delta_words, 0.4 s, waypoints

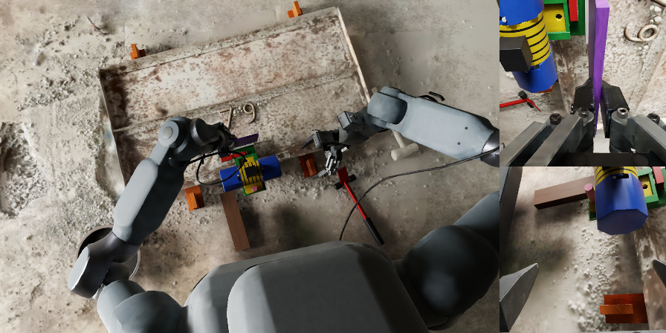R 171 1132 196, -57 75 -34, -25 23 94, 101. L -38 1087 254, 38 91 20, -27 -10 96, 6. Camera 1331, 0 99 16, 100 0 0

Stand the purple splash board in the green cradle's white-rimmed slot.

R near 1 tipaway 0 close 1 L right 12 up 2 away 11 tipnear 2 tipright 1 close 6
